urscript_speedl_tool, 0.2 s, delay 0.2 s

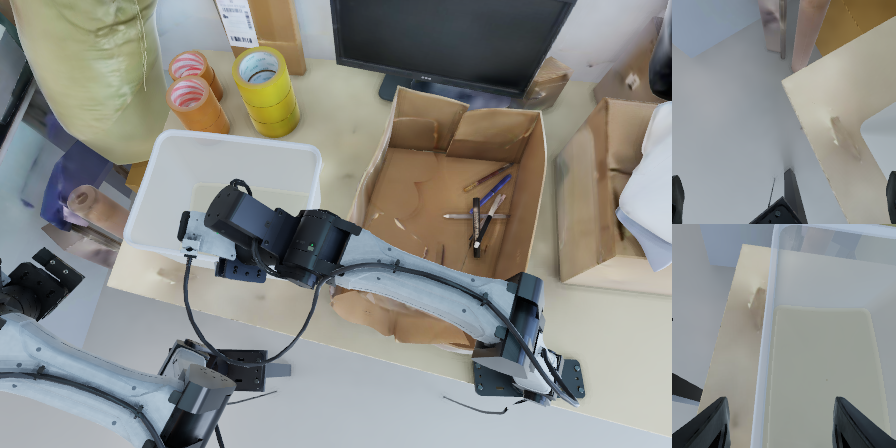R -225 598 188, -71 68 19, 13 -15 98, 52. L -485 560 106, -40 86 32, 62 0 78, 98. Camera 852, -7 93 35, 100 7 0

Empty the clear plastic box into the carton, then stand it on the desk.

speedl(in_tool([-0.001, -0.001, 0.004, 0.00, -0.02, -0.01]), a=5) # right
rq_move(119) # right
speedl(in_tool([0.000, 0.000, 0.000, 0.00, 0.00, 0.00]), a=5) # left
rq_move(0) # left
